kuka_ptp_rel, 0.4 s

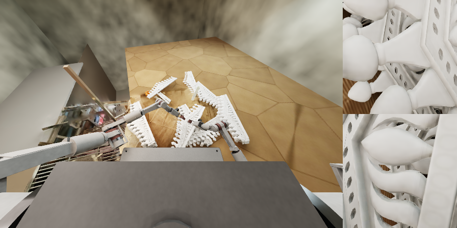R joints 109 -75 -114 -96 20 69 49, 555 -188 179, 56 22 -80, -28 -86 -43, 78. L joints -125 -97 149 -59 -48 54 -7, 622 -96 177, 7 -61 -79, -63 -65 44, 78. Torso joints 11. Base. Camera 114 -1 948, 59 0 -81, 0 -100 0

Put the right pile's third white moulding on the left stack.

R: PTP_REL {A1 0.20, A2 -0.06, A3 0.11, A4 -0.29, A5 0.00, A6 0.32, A7 0.08}
L: PTP_REL {A1 0.02, A2 -0.47, A3 -1.22, A4 0.35, A5 -0.73, A6 0.76, A7 1.27}
